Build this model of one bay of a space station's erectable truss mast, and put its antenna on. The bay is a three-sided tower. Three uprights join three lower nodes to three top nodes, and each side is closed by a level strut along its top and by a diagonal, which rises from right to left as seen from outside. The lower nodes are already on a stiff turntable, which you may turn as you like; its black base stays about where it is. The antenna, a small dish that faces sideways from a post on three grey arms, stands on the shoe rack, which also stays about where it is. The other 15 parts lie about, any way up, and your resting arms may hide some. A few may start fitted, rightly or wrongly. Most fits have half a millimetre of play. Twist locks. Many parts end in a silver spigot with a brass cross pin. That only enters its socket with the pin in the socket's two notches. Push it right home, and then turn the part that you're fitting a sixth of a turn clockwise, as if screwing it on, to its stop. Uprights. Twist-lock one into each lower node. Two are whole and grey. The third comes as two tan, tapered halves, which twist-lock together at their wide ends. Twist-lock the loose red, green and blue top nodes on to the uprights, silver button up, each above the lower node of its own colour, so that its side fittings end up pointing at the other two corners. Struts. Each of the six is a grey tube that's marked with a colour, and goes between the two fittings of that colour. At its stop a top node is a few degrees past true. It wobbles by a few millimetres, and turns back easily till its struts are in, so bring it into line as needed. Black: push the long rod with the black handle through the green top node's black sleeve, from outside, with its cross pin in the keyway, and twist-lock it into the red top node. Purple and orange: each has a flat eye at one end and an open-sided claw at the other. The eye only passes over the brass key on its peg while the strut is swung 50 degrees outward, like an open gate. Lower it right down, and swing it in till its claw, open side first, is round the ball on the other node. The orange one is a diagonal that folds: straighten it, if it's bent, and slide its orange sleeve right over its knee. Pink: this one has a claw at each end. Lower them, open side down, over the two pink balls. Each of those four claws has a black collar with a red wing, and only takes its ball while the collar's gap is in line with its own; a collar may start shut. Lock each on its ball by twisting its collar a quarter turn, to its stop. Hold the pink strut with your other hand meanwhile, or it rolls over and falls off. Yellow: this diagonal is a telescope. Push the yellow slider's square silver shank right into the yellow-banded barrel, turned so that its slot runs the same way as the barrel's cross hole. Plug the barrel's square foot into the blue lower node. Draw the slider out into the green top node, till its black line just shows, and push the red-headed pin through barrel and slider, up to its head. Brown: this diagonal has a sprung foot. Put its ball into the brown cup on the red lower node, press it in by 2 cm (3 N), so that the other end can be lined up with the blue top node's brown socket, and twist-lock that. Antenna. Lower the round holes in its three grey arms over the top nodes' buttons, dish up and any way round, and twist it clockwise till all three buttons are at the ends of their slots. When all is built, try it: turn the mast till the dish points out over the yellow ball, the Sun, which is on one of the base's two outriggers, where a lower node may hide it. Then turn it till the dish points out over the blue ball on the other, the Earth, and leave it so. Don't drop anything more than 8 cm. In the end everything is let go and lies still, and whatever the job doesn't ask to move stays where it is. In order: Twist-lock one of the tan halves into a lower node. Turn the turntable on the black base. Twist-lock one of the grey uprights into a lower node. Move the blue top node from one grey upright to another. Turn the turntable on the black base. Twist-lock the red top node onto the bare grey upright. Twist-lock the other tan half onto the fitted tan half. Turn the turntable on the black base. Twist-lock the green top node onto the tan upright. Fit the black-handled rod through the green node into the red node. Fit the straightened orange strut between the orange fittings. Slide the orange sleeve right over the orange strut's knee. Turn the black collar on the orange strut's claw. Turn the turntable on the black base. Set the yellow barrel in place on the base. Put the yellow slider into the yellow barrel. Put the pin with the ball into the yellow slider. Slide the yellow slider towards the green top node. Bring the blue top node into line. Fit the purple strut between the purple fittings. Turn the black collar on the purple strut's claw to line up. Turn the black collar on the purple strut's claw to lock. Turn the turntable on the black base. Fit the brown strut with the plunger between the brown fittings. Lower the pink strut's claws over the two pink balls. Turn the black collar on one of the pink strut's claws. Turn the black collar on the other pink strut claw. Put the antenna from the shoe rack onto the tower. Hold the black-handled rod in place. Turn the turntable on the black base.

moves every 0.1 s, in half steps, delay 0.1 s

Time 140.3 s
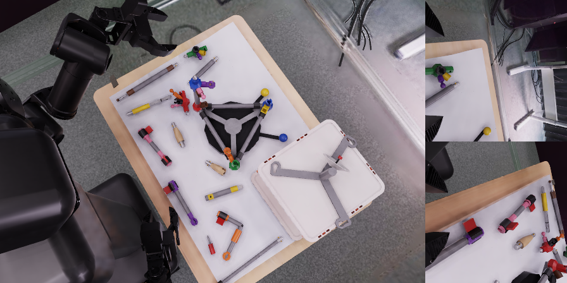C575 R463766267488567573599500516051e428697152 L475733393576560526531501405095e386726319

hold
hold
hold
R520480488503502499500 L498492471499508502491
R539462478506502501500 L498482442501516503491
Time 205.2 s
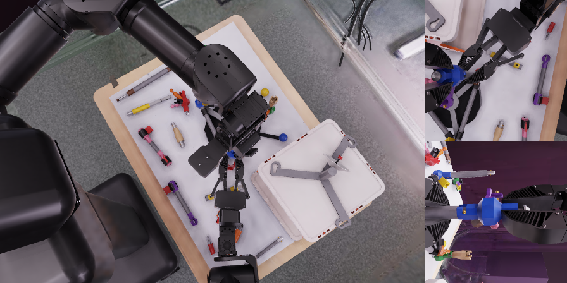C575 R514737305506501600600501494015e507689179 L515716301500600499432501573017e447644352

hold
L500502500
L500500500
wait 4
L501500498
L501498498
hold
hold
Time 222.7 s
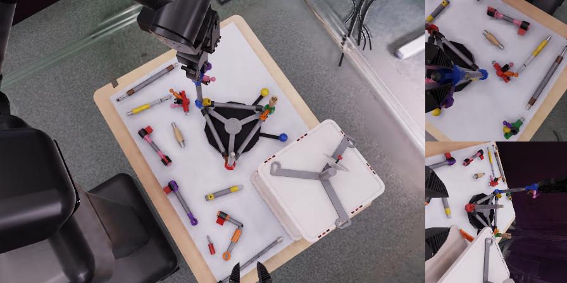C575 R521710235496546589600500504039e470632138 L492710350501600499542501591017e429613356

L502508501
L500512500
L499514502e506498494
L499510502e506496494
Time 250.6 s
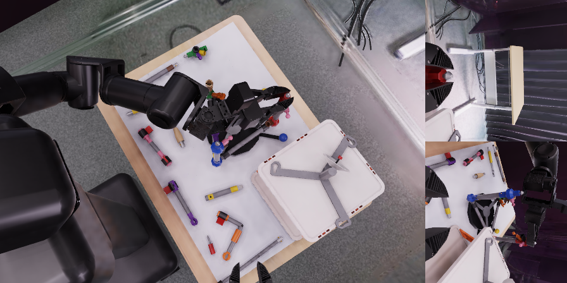C575 R521710235496546589600500504039e470632138 L551713336589526537538500408017e417711343

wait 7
L500502500499516502490
L501500498500530500490
L498500503500534500490
L497500501500536500490
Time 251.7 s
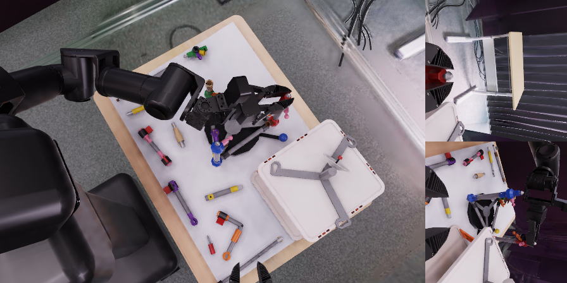C575 R521710235496546589600500504039e470632138 L552713335594525524524500403017e414709348

L496500503500536500490
L498500503500534500490
L499500502500534500490
L499500502500536500490
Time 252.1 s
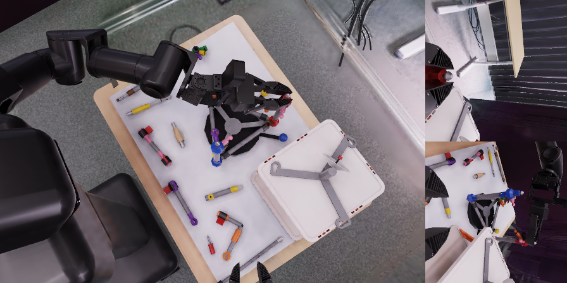C575 R521710235496546589600500504039e470632138 L551713335597525497497499400017e409703357

L499500502502536501490
L500502504502534501490e504482514
L501500503500534500490e511486509
L502500505500534500490
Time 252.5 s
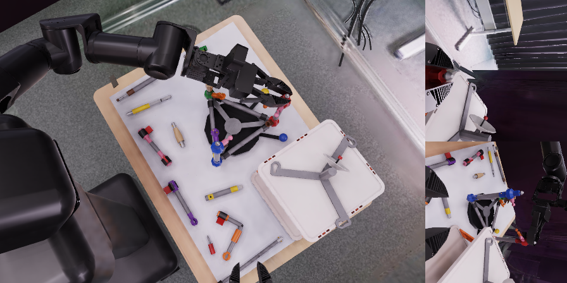C575 R521710235496546589600500504039e470632138 L551713334592525471470500405017e409698361

L503500504500534500490
L503500504500534500490
L502500501500536500490
L503500502502536501490
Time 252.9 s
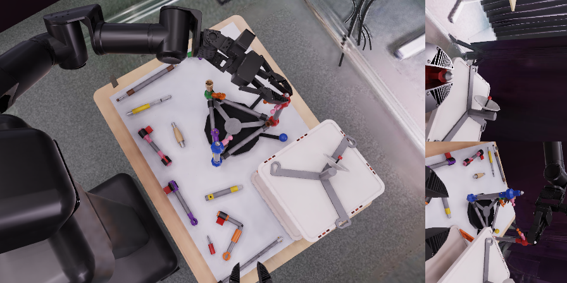C575 R521710235496546589600500504039e470632138 L550713334581525447446499416017e414694363

L505500503502518501490
L505500503
hold
hold
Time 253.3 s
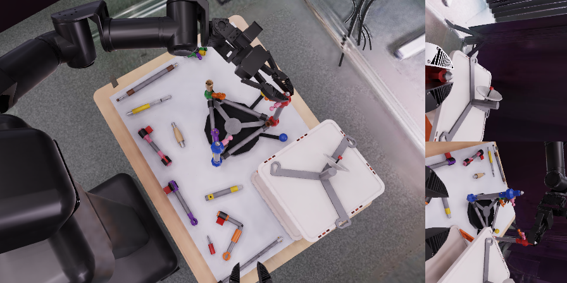C575 R521710235496546589600500504039e470632138 L551713334574526438436499423017e419692362

hold
L501500498500500500514
L500500500
L500500500500500500515
L501496503500500500508
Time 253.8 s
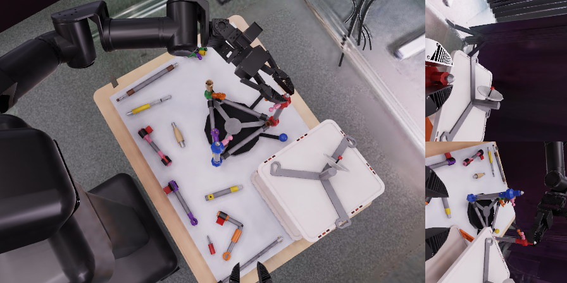C575 R521710235496546589600500504039e470632138 L551714334574526438436499423027e419692362

L485492515
L473486524
L472486526
L486490513
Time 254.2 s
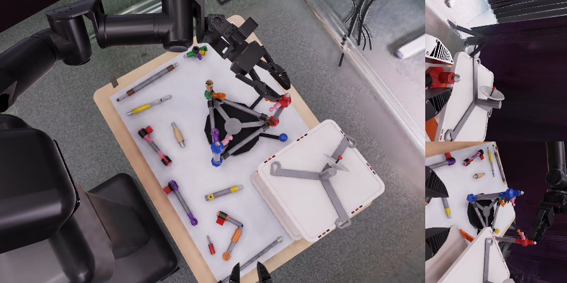C575 R521710235496546589600500504039e470632138 L547713338574527439437499423032e416691364

L488490509
L487488511
L486490513
L488492509
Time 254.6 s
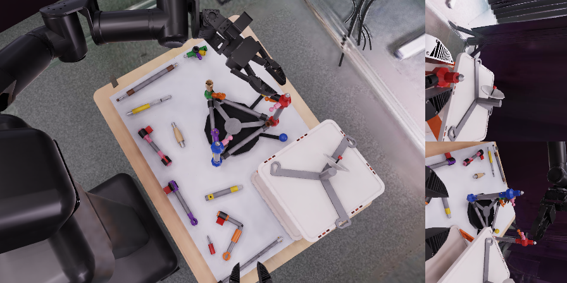C575 R521710235496546589600500504039e470632138 L544712340574527439437499423032e413690365

L489492508
L491490509
L491490509
L491492509
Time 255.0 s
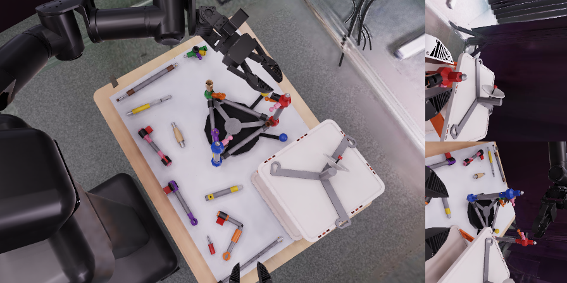C575 R521710235496546589600500504039e470632138 L542711342574527439436499423032e411690366

L494494506
L497494501
L500494500
L500494500
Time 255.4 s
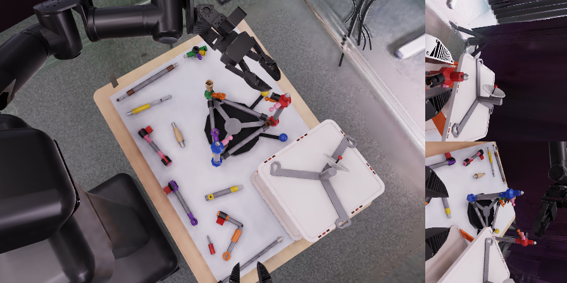C575 R521710235496546589600500504039e470632138 L541711342574527438436499423032e410690367

L501494503
L501494503
L500496500
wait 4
L477518496504504505500
L454538493510508508500
L443552491510510510500
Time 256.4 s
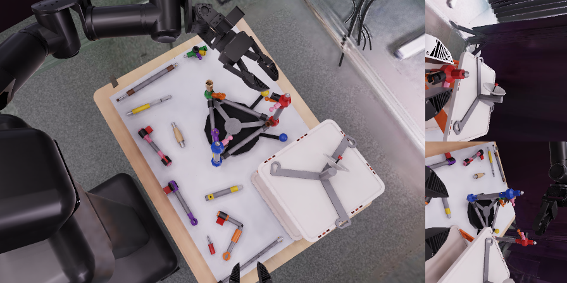C575 R521710235496546589600500504039e470632138 L538712342573528438435500424032e408689368

L443550487510512510507
L442548486513512510507
L443548487511510509506
L442548486511510509506
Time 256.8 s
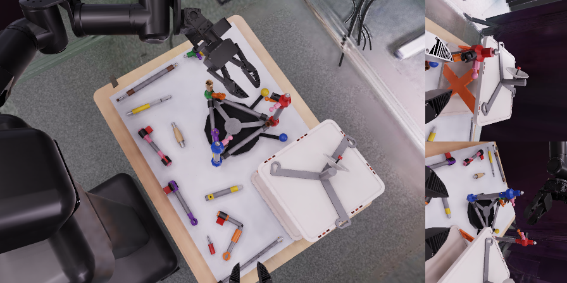C575 R521710235496546589600500504039e470632138 L527721341566538435430502429038e401688370

L439550487512512511500
L441548487510512510500
L442548488511510509500e468506500
L441550487511512509500e469506499
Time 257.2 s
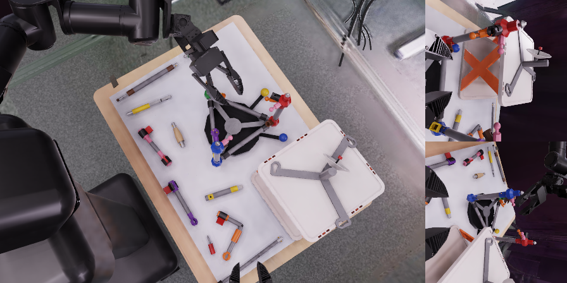C575 R521710235496546589600500504039e470632138 L515730339559548434424503435042e394687372

L442544486510512510500
L442546488510510510507
L441548487511510509507
L441548487511510509505
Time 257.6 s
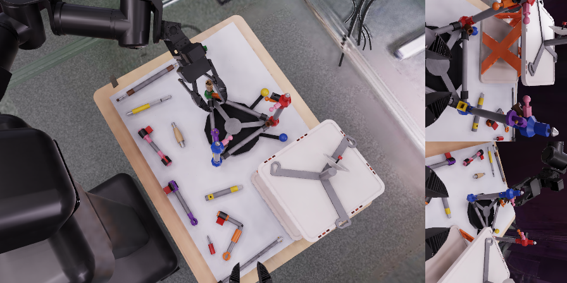C575 R521710235496546589600500504039e470632138 L504739337550556434420503441046e388687372

L442546486510512510500
L440548485510512510500
L441548487511510509500
L439548487512510511500
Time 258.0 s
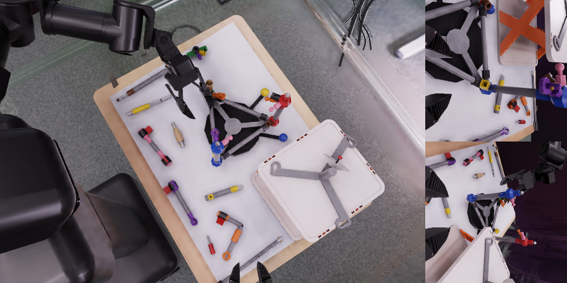C575 R521710235496546589600500504039e470632138 L492748335542564436415503447049e383685373

L441546487510512510500
L445542488510512508500e480504496
L464530491506506506500
L471522491504504505500
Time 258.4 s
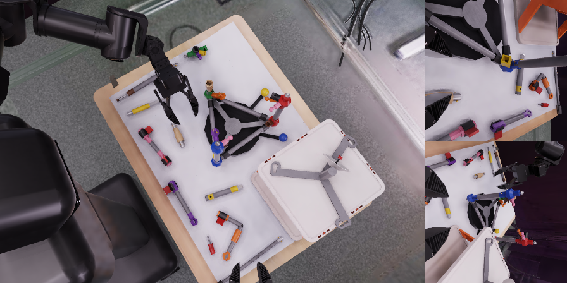C575 R521710235496546589600500504039e470632138 L481757333533571438411501454049e379685373

L472520496506504506500
L471522495506504506500
L476520494504504505500
L480516496503504504500
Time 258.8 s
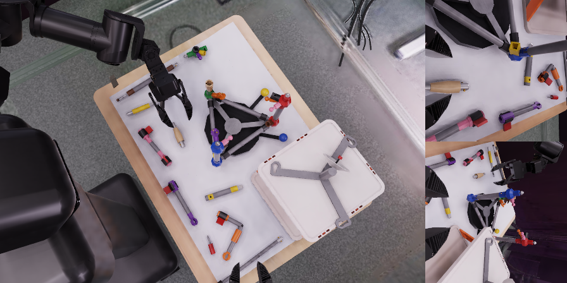C575 R521710235496546589600500504039e470632138 L476760332530575440410501456049e377684373

L484514496
L486512497503502502500
L486512497
L486510497501504503500
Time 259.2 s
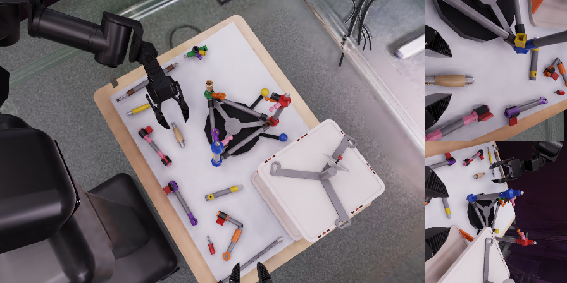C575 R521710235496546589600500504039e470632138 L474763332528576441410500457049e376684373

L486512497
L491510500503502502500
L494506499
L497502498
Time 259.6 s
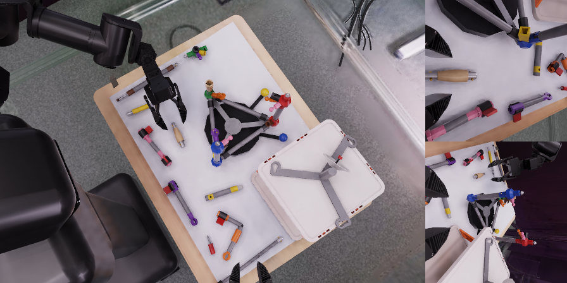C575 R521710235496546589600500504039e470632138 L472764331526577442409500459049e376684373

hold
hold
L506520485
L512538470
L512542463497500501500
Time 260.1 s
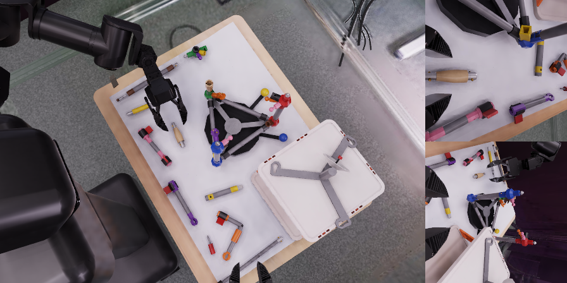C575 R521710235496546589600500504039e470632138 L473766330526577442409500459049e377685372

L508538470
L507532479
L506526481
L503516490499502502460
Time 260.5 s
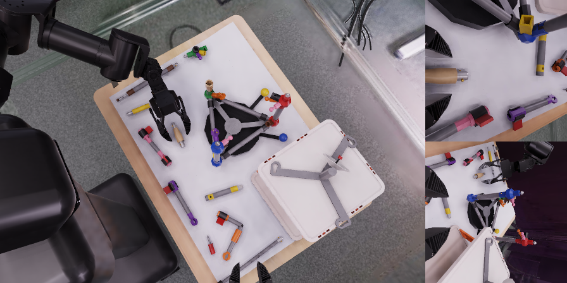C575 R521710235496546589600500504039e470632138 L475773324526577442409500459049e380690370

L500506496499502502460
L500502500500500500460
L501500498500500500479
L501500498500500500479
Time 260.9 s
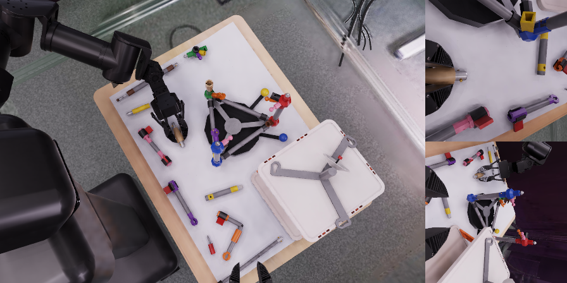C575 R521710235496546589600500504039e470632138 L475775323525577441409499459022e381691369

L499500497500500500479
L497480501
L497462505
L500450512
L500448512
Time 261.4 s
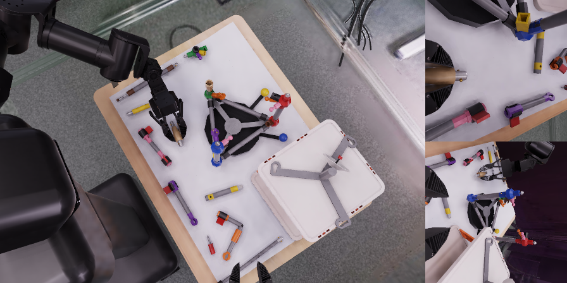C575 R521710235496546589600500504039e470632138 L474770324525577441409498459022e380689370

L501468507
L503488504
hold
hold
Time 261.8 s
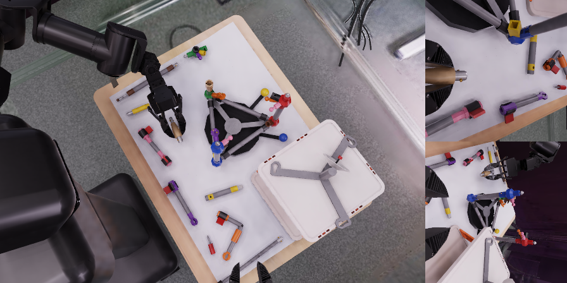C575 R521710235496546589600500504039e470632138 L474765325525577441409499459022e379686372

L509470512514508499490
L515444522528516495490
L526432524533520491490
L521438523533518493490
L522442522533518493490
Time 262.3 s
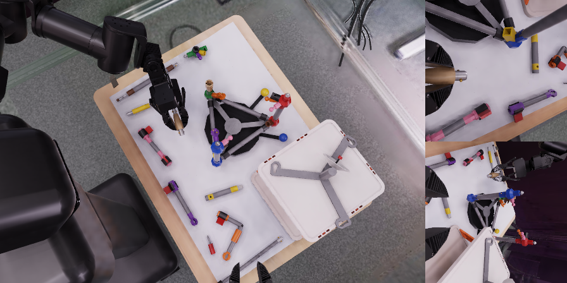C575 R521710235496546589600500504039e470632138 L476756330522587455405508470022e381682374

L522446522533520493490
L522452522533520493490
L521456521533520493490
L521460521533520493490
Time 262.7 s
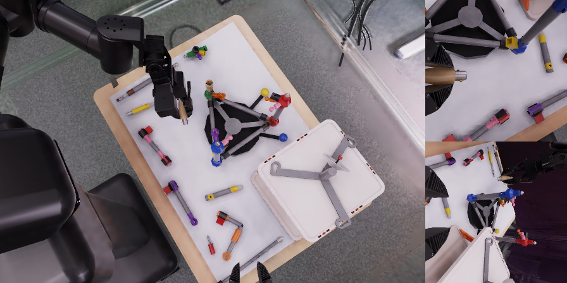C575 R521710235496546589600500504039e470632138 L481745335520595475402517486022e387679376

L521462521532518495490
L521466521532518495490
L522470522533520493490
L520476522533520493490e523496499
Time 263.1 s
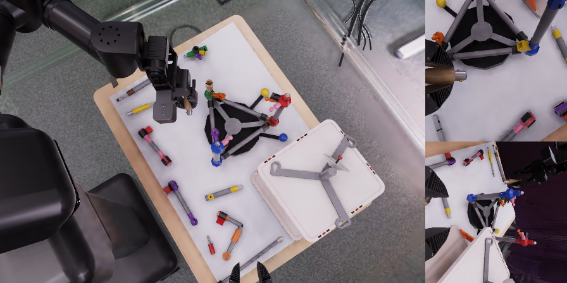C575 R521710235496546589600500504039e470632138 L485738340522597496403522504022e393676377

L520478522532520495490e523498499
L519482520532518495490
L521484523534518496490
L518488521534520496490
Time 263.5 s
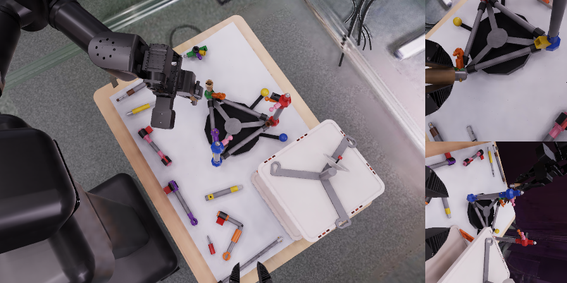C575 R521710235496546589600500504039e470632138 L489733346527595517405522523022e397675377

L520490522532520495490
L517494523532518495490
L519496524534518496490
L519500524534518496490
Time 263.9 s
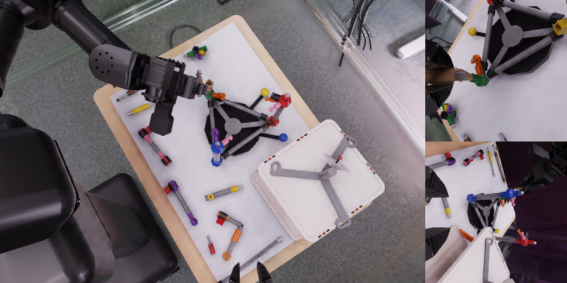C575 R521710235496546589600500504039e470632138 L493731351534587535411518541022e400673377

L519502524532518495490
L515506522530516496490
L514506517526514498490e512490500
L511506513522512498490e511488501
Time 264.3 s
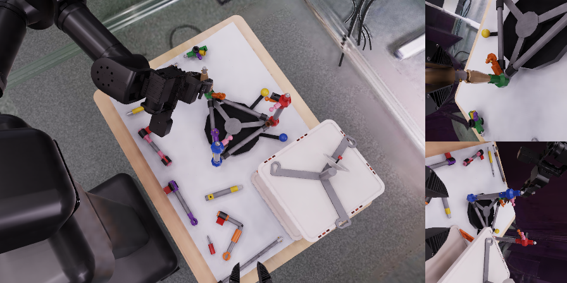C575 R521710235496546589600500504039e470632138 L497731356542576549417510555022e402673377

L507502508513508498490
L503504506509506500490
L509502509512506500490
L510504510514508499490
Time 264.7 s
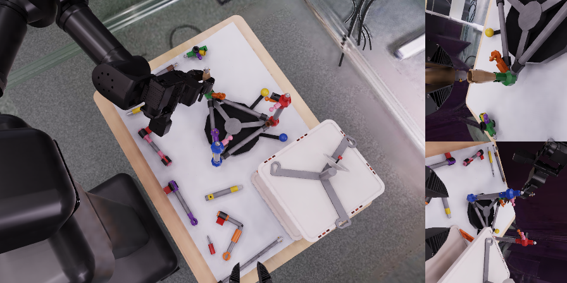C575 R521710235496546589600500504039e470632138 L498731357546571554421505561022e404672377

L509504509515508497490
L506504510513508498490
L503506504507504499490
L501504503
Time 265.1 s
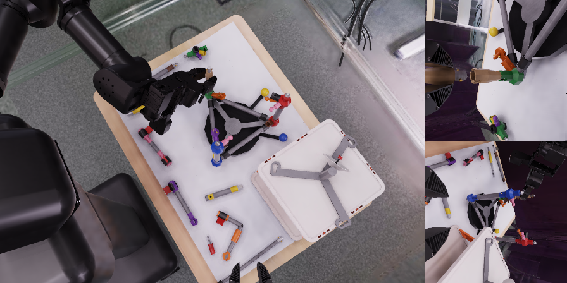C575 R521710235496546589600500504039e470632138 L500731359550565558424500565022e404672376

hold
hold
hold
L497506498
L496508495502500501490
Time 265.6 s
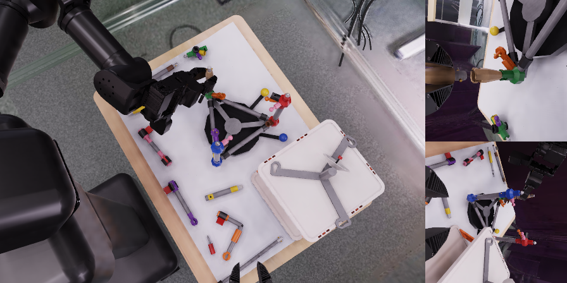C575 R521710235496546589600500504039e470632138 L500731359550564559424500565022e404672376

L496508495
L499506497
L500506500
L500506500
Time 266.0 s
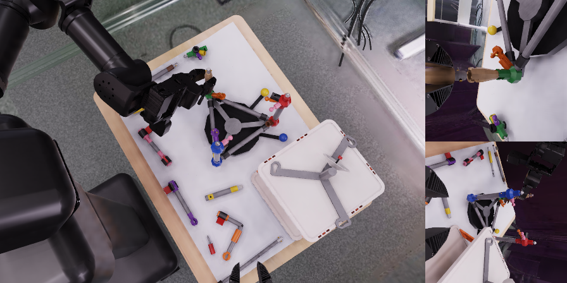C575 R521710235496546589600500504039e470632138 L499733359549564559424499565022e405673376

L501508498
L500508500
L500508500
L500506500
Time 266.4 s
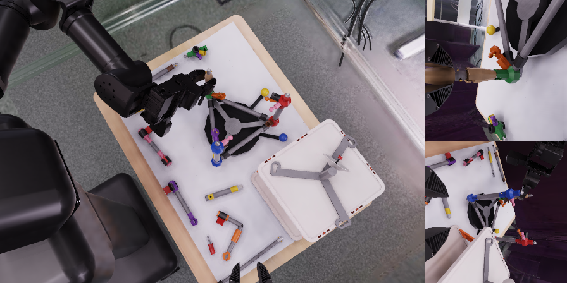C575 R521710235496546589600500504039e470632138 L499734359549564559424499565022e405674376

L500506500
L500510500
L502512501
L502514501
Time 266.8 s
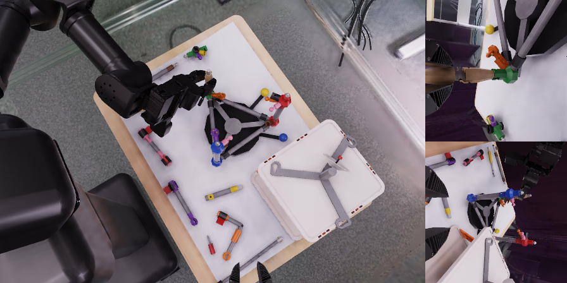C575 R521710235496546589600500504039e470632138 L499735359549564559424499565022e405674376

L500514500
L500512500
L500512500
L500512500
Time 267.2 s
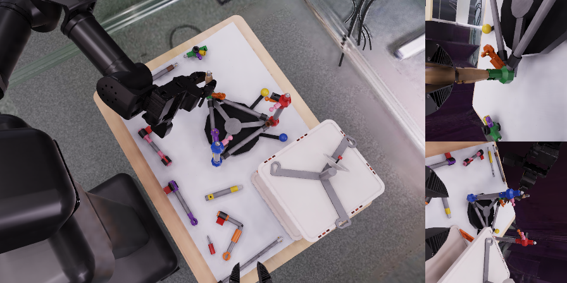C575 R521710235496546589600500504039e470632138 L500738359550564559424499565022e405675375

L498512499
L500506500e507494499
L500504500e506492501
L497504501
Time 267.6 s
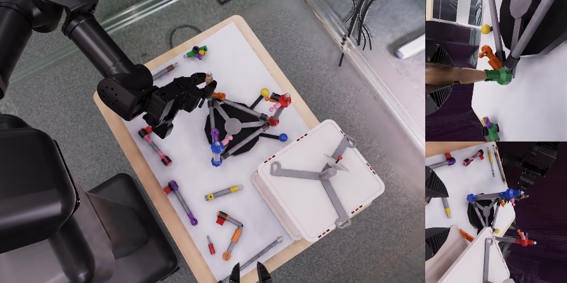C575 R521710235496546589600500504039e470632138 L500739359550563559424499565022e405675375

L497504501
L497504501
L497504501
L497504501
L497504501
L500504500499516502490
L500502500499532502490
L496502500499538502490
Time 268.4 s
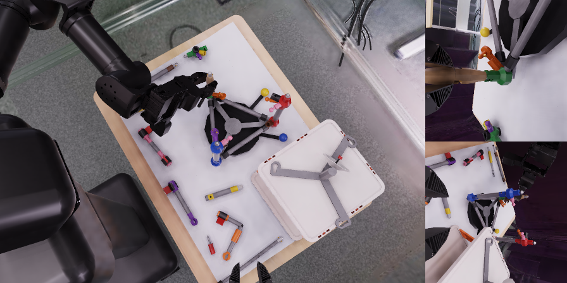C575 R521710235496546589600500504039e470632138 L500739359554563555429499571022e403673376

L496502500500536500490
L496502500500536500490
L497502498499538502490
L496502500501538503490
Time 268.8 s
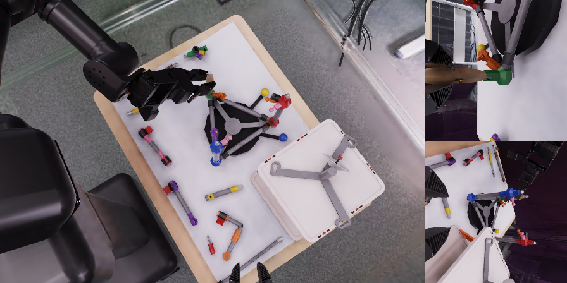C575 R521710235496546589600500504039e470632138 L500739359568563537451500587022e392667379

L496502500502536501490
L497502501500536500490
L497502501499536502490
L497502501501536503490
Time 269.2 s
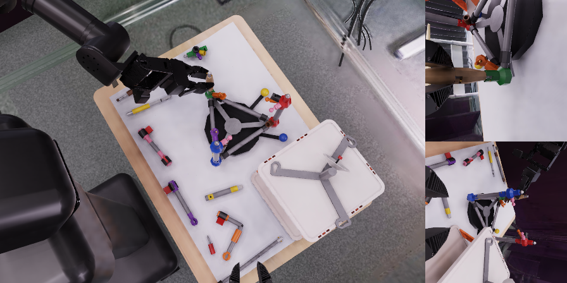C575 R521710235496546589600500504039e470632138 L501739358575563518477500597022e384663380

L497502501501536503490
L496502503499536502490
L496502503500536500490e485500498
L497502501500536500490
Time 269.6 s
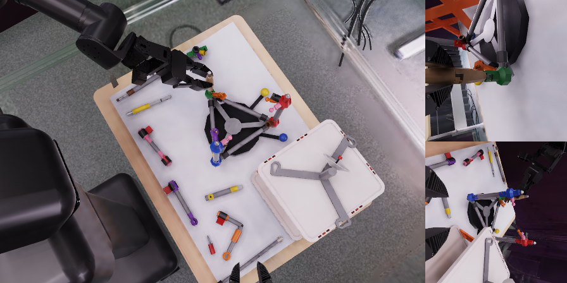C575 R521710235496546589600500504039e470632138 L500739358577564496505500600022e381660380

L497504501499536502490
L496502503499520502490
hold
hold
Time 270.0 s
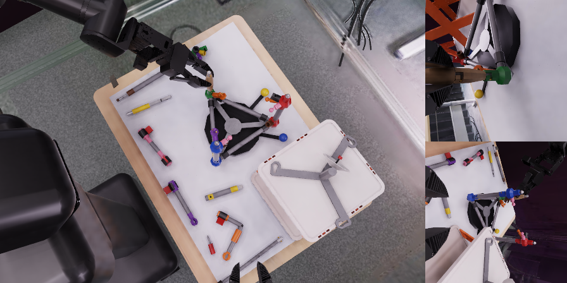C575 R521710235496546589600500504039e470632138 L500739358575564481524500597022e380660380

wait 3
L498502499500500500508
hold
L500502500500500500517
L500502500499500502517
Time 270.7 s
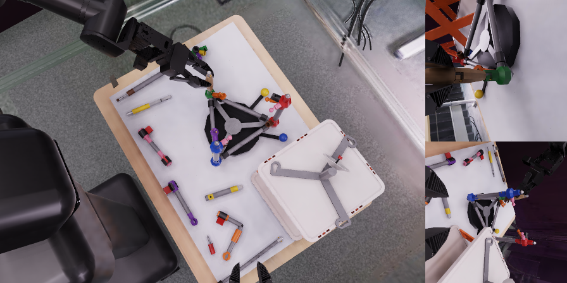C575 R521710235496546589600500504039e470632138 L500739358575564481524500597024e379660380

L483482506500500500513
L466462511501500498505
L460454514
L462452511
